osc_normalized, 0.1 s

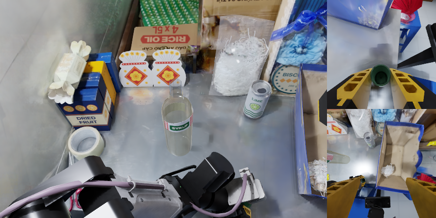R 268 -277 319, 47 -1 -88, -3 -100 0, 94. L 192 -124 35, 9 -75 -66, -98 -17 6, 33. Camera 0 11 696, 58 10 -81, 7 -99 -8

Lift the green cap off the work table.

[0.000, 0.000, 0.000, 0.000, 0.000, 0.000, -1.00, 0.007, 0.054, 0.000, 0.106, 0.002, -0.014, 1.00]
